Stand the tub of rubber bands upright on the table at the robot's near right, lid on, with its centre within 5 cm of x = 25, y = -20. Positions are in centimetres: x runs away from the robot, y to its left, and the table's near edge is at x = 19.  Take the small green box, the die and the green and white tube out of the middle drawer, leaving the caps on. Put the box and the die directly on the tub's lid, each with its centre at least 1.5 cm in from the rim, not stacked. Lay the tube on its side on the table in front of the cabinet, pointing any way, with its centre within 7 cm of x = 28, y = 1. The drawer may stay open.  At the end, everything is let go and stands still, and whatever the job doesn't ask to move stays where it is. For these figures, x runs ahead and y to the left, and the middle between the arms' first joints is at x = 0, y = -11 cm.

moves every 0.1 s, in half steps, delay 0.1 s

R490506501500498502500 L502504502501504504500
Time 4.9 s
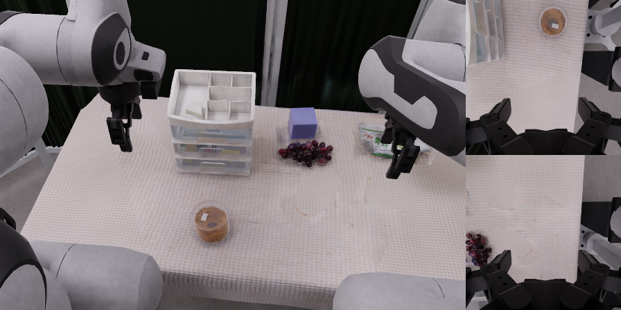C549 R581652377498600497486497401085e566564262 L453650394501600499493499400085e442564276

R480512503501498504500 L504508503503506508500
R452530506499494510500 L513518506506514517500
R433544511500490516500 L517526510509520523500
R415554515501488520500 L524530513510524527494
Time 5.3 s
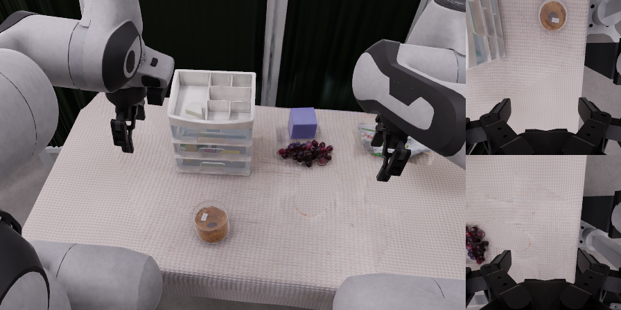C549 R572657377491600497490496401085e567563264 L455653395490599504482502402085e443564277

R413556516501490520500 L522532515510526529494
R411556514501488520500 L522534515510528531493
R411556514501488520500 L524534515510528529500
R411556514501488520500 L524534515508528527495
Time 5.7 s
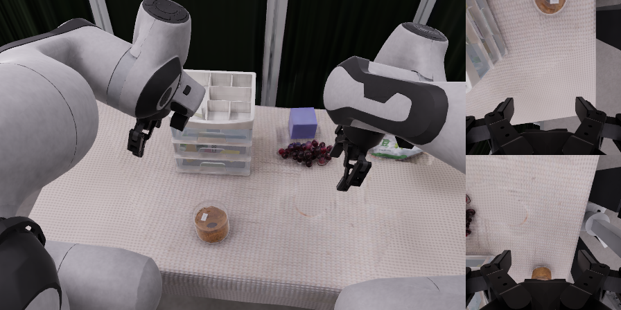C549 R554668380477597496499495400085e571560273 L460659398472595515462503408076e446563279

R413554516501488520500 L522534517508530527500
R411556516501488522500 L527536519508530527493
R411556516501488522500 L526538517508530527500
R411556516501488522500 L527538519505532524494
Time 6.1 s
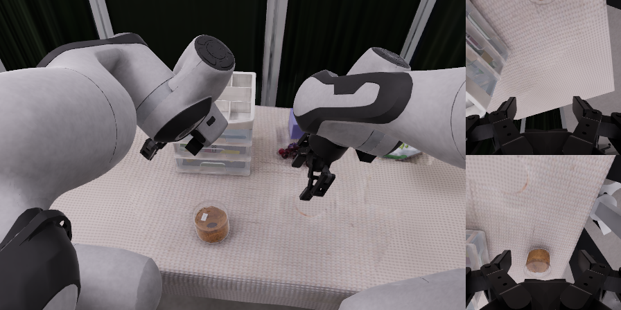C549 R536680382464593493509496400085e572557288 L466666401459587527442497419069e449561284

R410554518501488520500 L529540520503536522500
R445532513500494512500 L516526512502520512493
R483508508 L503508506
R506490501 L497494504
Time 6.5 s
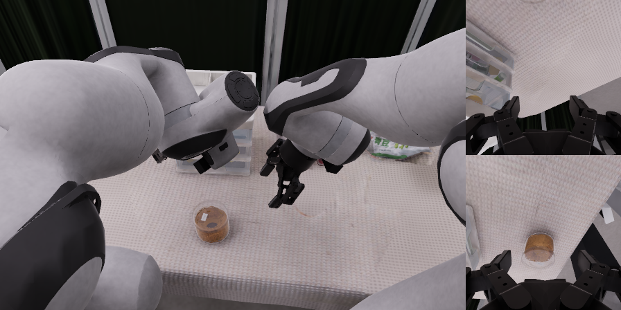C549 R524687385456589491514497401085e569557300 L469672403455582535431493428061e453560289

R503496496
R500504498
hold
hold
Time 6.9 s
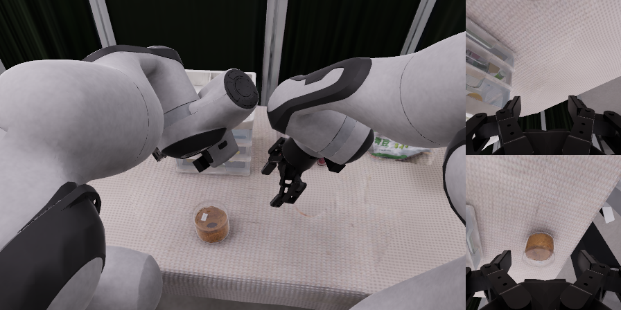C549 R524687384456589491514497401085e570556300 L469671403455582535431493428061e453560289

hold
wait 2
L498506502500506500500
L499510504502510500500
R496502501 L491524511506522499500
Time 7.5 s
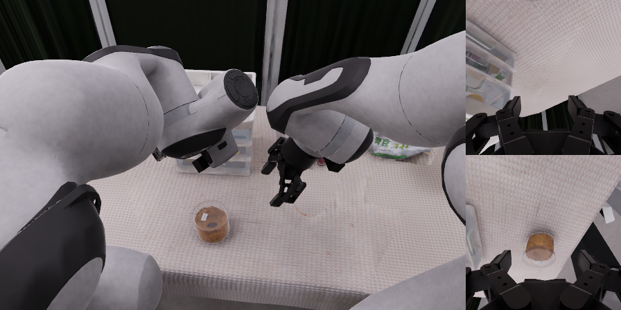C549 R524687384456589491514497401085e570557300 L469672404456582537428492431061e453560289

R490506501500498502500 L486532516508530499500
R474514503501496506500 L482538517508536497496
R464520505499496508500 L484536518508538497500
R455526508499496510500 L487536520508540497491
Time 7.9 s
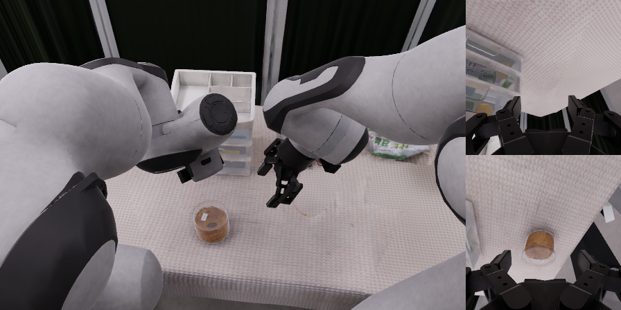C549 R520689384453588490517497401085e568557304 L467678407468580550413496451057e456560292

R453526508501496510500 L486542518508538497495
R451526509502496512500 L488542518508538497493
R450526507500494512500 L491540521508542499500e472482609
R457522510499494510500 L491544521508548499493e429480618
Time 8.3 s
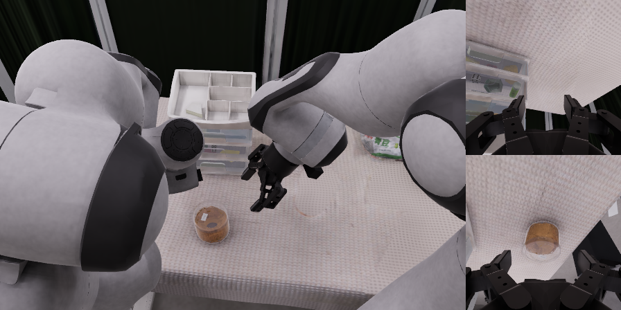C549 R511695385448584488521499402085e563558313 L465684410480578559404498471048e460559301

R463520509501496508500 L481556521508554497500e414484627
R474512503501498506500 L473556524510554497495e425492619
R484506500 L473554528510554497500e440498607
R494502503 L477548525508548497500e453502589
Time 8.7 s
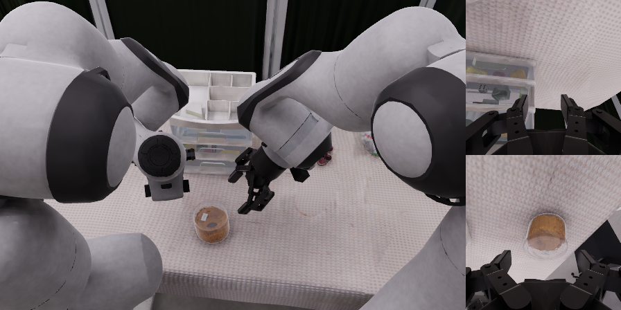C549 R505698386445582486523499403085e560560318 L464689412492576565401498490041e452557313

R496498503 L483540522505538495500e455504573
L488528516503524496500e470504548
L495514507502514498500e485502522
L498504500
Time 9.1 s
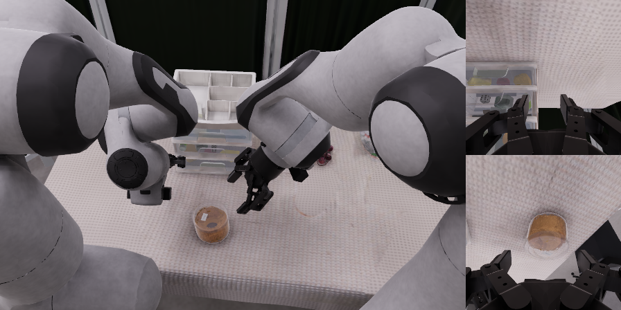C549 R505698387445582486523499403085e560560318 L462695415504574567400499506041e446557321

hold
Le508500497
Le512500498
Le514500498
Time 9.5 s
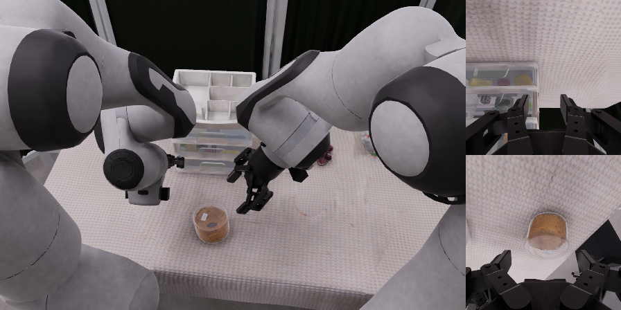C549 R505698387445582486523500403085e560560318 L462695415504574567400500507041e445557322

Le514500498
Le514500498
Le514500498
Le514500500
Le514500500
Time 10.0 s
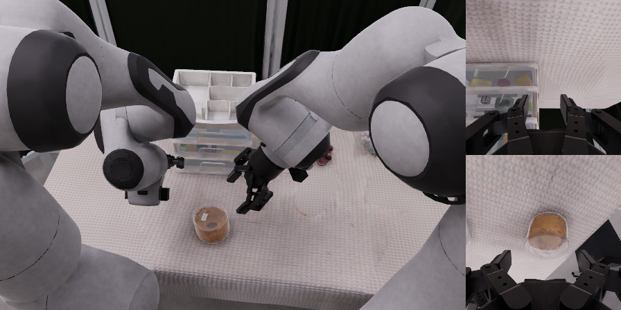C549 R505698387444582486523500403085e560560318 L462695415504574567400500507041e445557322

Le514500500
Le514500500
Le514500500
R500512498
R498524498
R497554496
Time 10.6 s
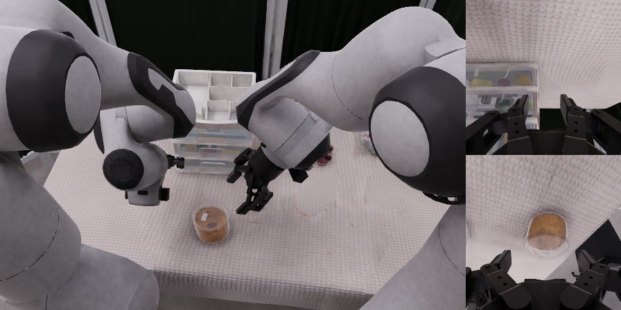C549 R505699386444582486523500403085e558561321 L462695415505574567400500507041e445557322

R495572495
R493580495
R492576497
R484560498
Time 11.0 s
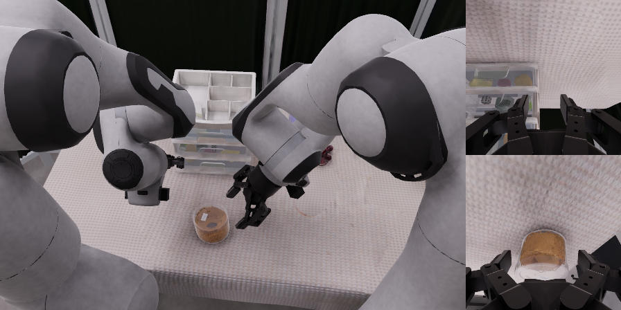C549 R504714384445582486523499403085e553566330 L462695414505574567400500507041e444557322

R477550497
R471530498
R471520498
R473510498
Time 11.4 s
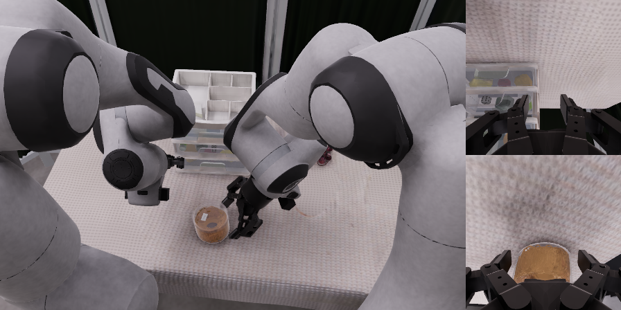C549 R499721383444582486523499403085e549570336 L462695415505574567400500507041e444557322

R477506497
R482502500
R486502500
R492504501500500500460
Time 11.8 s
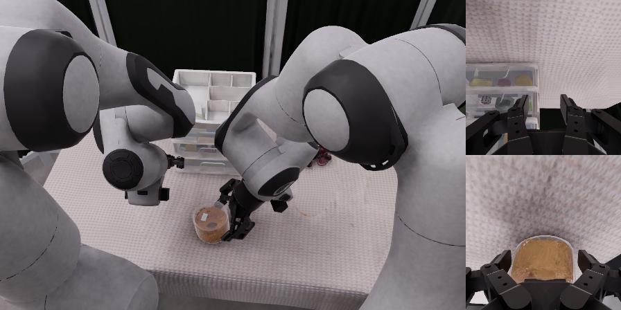C549 R495721382444582486523500403085e547571337 L462695415505574567400500507041e444557322

R496504501500500500460
R500504502500500500460
R500506500500500500460
R500506500500500500460
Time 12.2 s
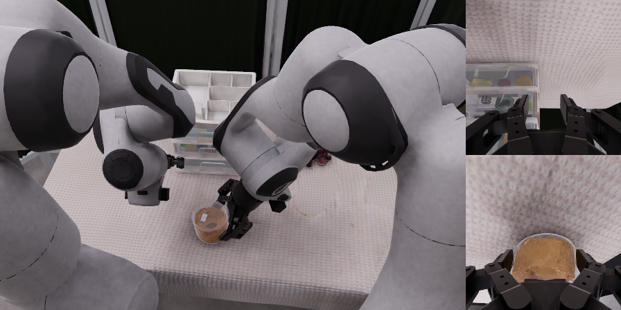C549 R495721382444582487523500403079e547571337 L462695415505574567400500507041e444557322

R500506500500500500460
R500488500
R500470500
R500454500
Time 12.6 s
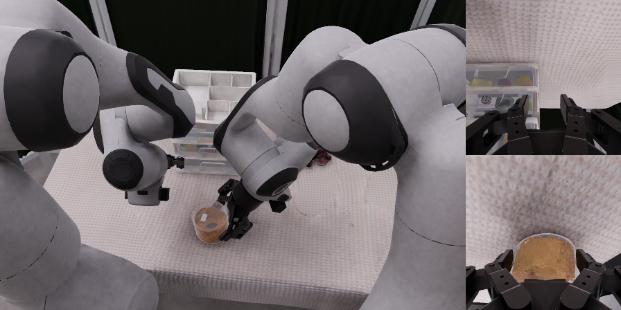C549 R495720382444582487523500403079e548569335 L462695415505574567400500507041e444557322

R500448500
R500472498
R502492500
hold
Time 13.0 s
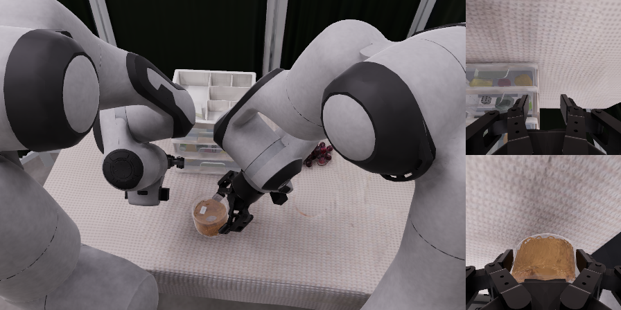C549 R495713382444582487523500403079e550566330 L462695415505574567400500507041e444557322

hold
R498496502
R498496502
hold
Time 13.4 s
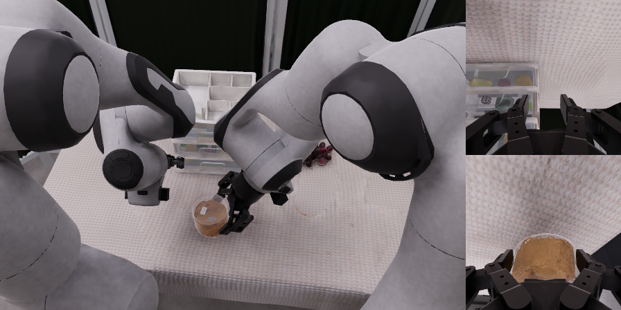C549 R495713382444582487523500403079e550566330 L462695415505574567400500507041e444557322

hold
hold
hold
R513494494
R527486490
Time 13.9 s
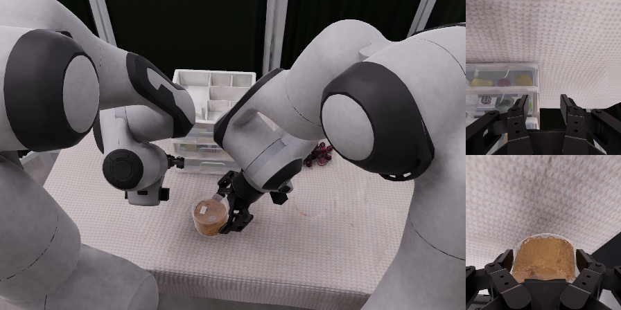C549 R495713382444582487523500403079e551566329 L462695415505574567400500507041e444557322

R554484483500486500490 L508502499
R572488480500470500490 L514502500
R582496481498462500490 L532504500
R580500483500458500490 L542506500
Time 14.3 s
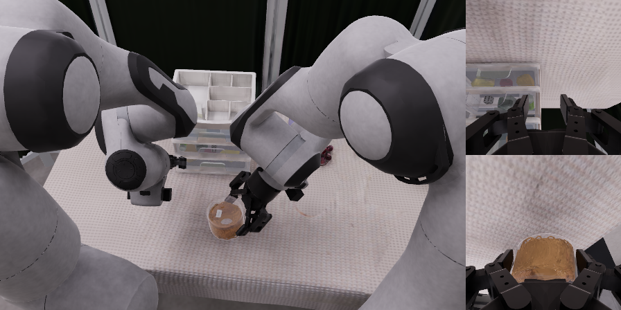C549 R509711378447582477540500408079e556564327 L465694414505574567400500507041e445557322

R576498482500458500490 L555510501
R576498480500458500490 L557510502
R578498481498458500490 L559510504
R578500483498458500490 L559510502
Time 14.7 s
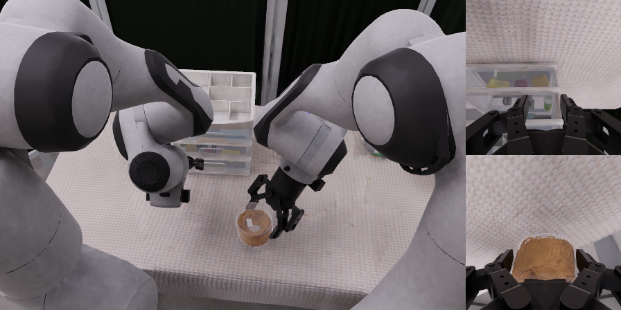C549 R525711374457582462566500425079e560564328 L476696414505574567400500507041e448558325

R567510487500464500490 L557510502
R557520488500470500490 L557510502
R537540491500484500490 L551508503
R522552495 L547508502
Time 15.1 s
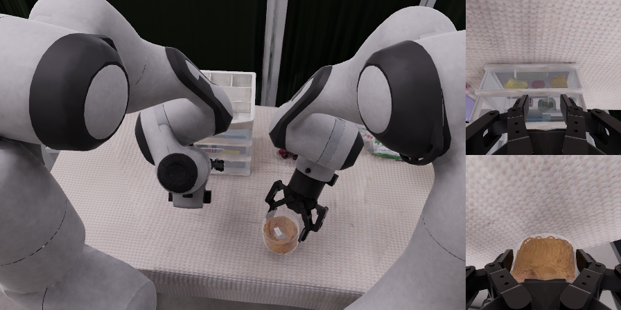C549 R537714371466582453580499440079e561565332 L487697414505574567400500507041e452558327

R508546501 L532506500
R500532502 L520506501
R495514505 L508504501
R497510504 L504504501
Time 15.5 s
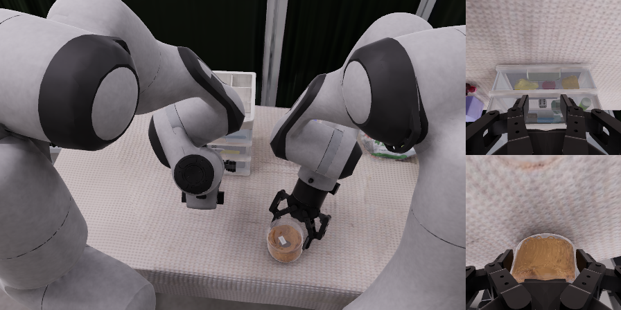C549 R538721371466582454580499440079e560568337 L492698414505574567400500507041e453559329

R498508500500500502514 L504502501
R498506502500500502506
R498506502500500500506
R498506502
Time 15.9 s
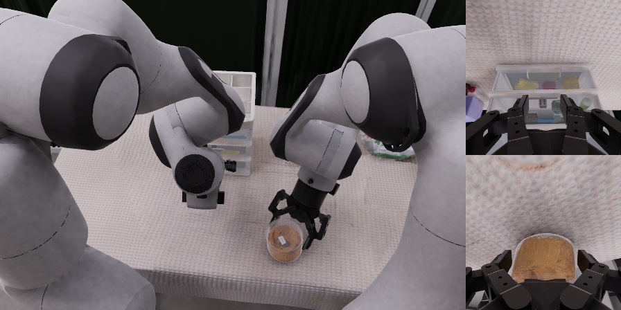C549 R538721371466582453580499440085e560568338 L492698414505574567400500507041e454559329

R496504501
R498504500
R498504502
hold
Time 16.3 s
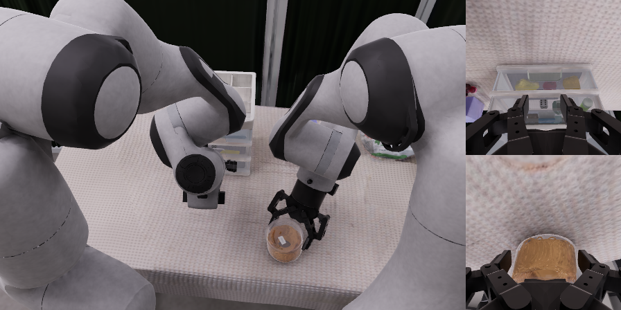C549 R538722371466582454580499440085e560569338 L492698415505574567400500507041e454559329

hold
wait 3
L499504504
L499506510
L501514522
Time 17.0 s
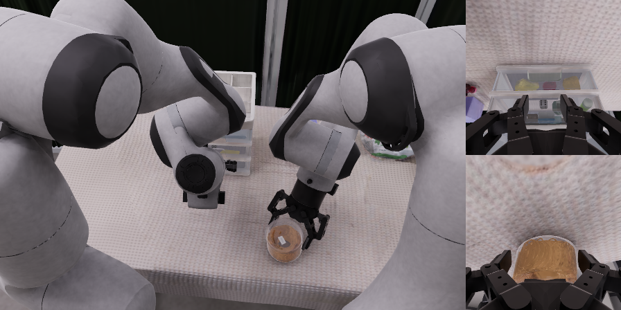C549 R538722371466582454580499440085e560569339 L492699415505574567400500507041e455560331

L500518530
L501522534
L500520532
L502514528
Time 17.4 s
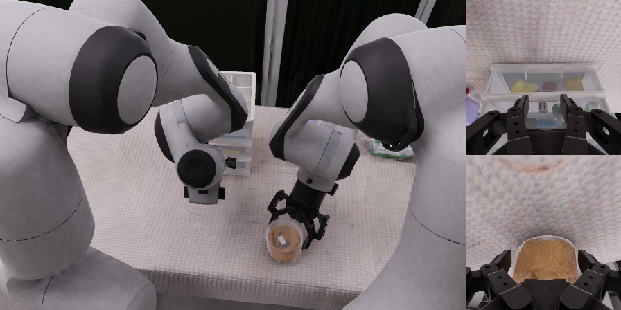C549 R538722371466582454580499440085e560569339 L492703421504574567400500507041e457562337

L501510522
L498506516
L500504516
L500504512
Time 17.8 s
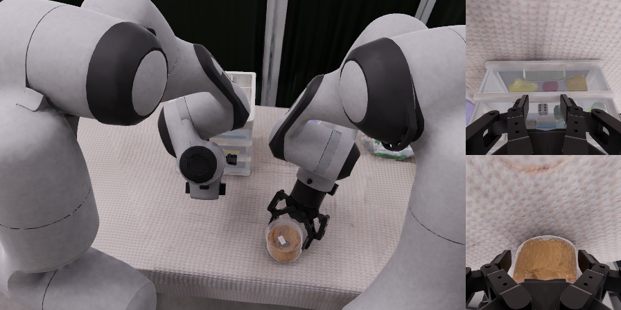C549 R538722371466582454580499440085e560569339 L492704425505574567400500507041e459563341

L499504510
L499502504500500500512
L499500504500500500512
L500498502500500500509
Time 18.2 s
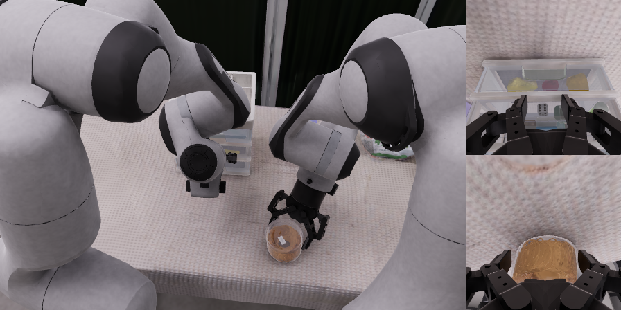C549 R538722371466582454580499440085e560569339 L492705426504574567400500507053e459564342

hold
L500496502
hold
hold
